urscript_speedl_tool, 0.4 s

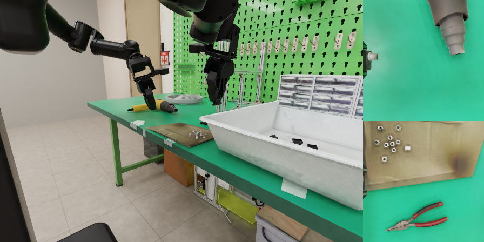R 127 104 689, -1 95 31, 74 -20 64, 20. L -153 190 946, 20 96 20, 43 9 -90, 26. Camera 255, 0 27 96, 100 0 0

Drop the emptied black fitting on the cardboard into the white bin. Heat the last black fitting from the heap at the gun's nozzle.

speedl(in_tool([-0.248, 0.077, -0.060, -0.07, -0.09, 0.02]), a=5) # right
rq_move(255) # right
speedl(in_tool([0.048, 0.008, 0.013, 0.13, 0.23, 1.37]), a=5) # left
rq_move(255) # left
